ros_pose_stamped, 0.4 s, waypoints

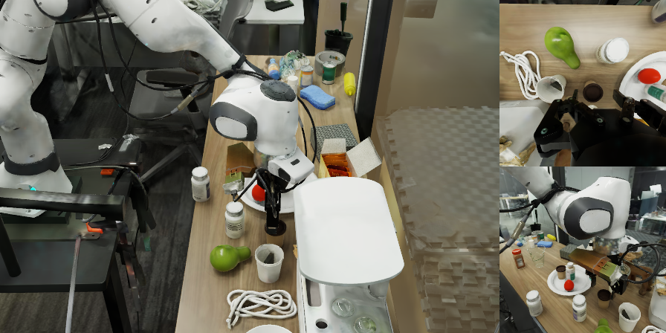R 599 -163 74, -1 1 -100, -1 100 1, 76. Camera 582 -1122 973, -3 79 -61, 100 4 0
pose: {position: {x: 0.5992, y: -0.1630, z: 0.0742}, orientation: {x: 0.003, y: -1.000, z: -0.004, w: 0.007}}
gripper: {position: 0.0760}

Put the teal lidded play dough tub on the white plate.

pose: {position: {x: 0.6088, y: -0.1661, z: 0.0705}, orientation: {x: 0.001, y: -1.000, z: 0.001, w: 0.000}}
gripper: {position: 0.0763}
